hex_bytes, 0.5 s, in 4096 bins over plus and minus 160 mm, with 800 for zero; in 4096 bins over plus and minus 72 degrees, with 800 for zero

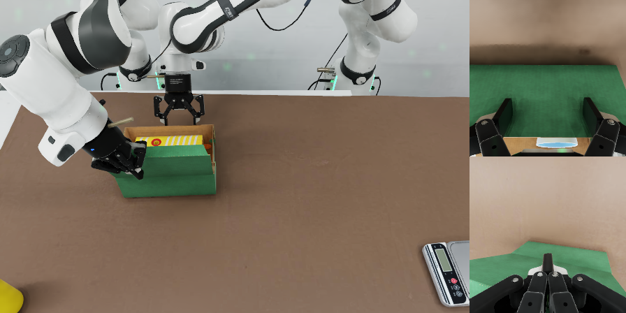R -206 660 442, 35 94 2, -94 35 -4, 0. L -157 827 706, 3 79 -61, 100 0 5, 80. Camera 896, 0 81 59, 100 0 0

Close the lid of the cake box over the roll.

4E57EB7BA800800800FFF7F181180D7F97FF7FE154
